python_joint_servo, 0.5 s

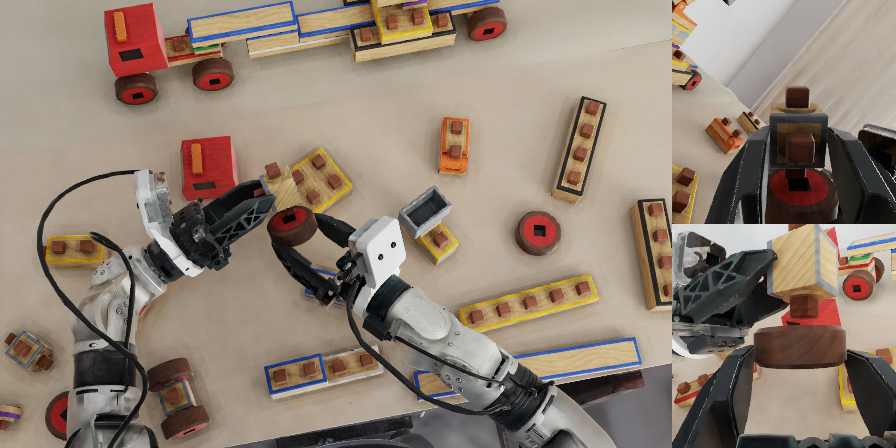R joints -29 -29 35 -14 55 13 -9, 334 30 108, 70 71 -12, 65 -69 -33, 51. L joints -43 33 -13 34 -68 29 -60, 369 62 143, 41 -87 26, -74 -16 65, 31. Camera 70 17 929, 31 -3 -95, -10 -100 0
right.servo_j([-0.500, -0.507, 0.604, -0.240, 0.964, 0.223, -0.156])
right.gripper.move(0.051)
left.servo_j([-0.758, 0.575, -0.221, 0.600, -1.184, 0.507, -1.055])
left.gripper.move(0.031)

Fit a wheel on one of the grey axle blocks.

right.servo_j([-0.511, -0.513, 0.594, -0.244, 0.979, 0.240, -0.165])
right.gripper.move(0.010)
left.gripper.move(0.000)
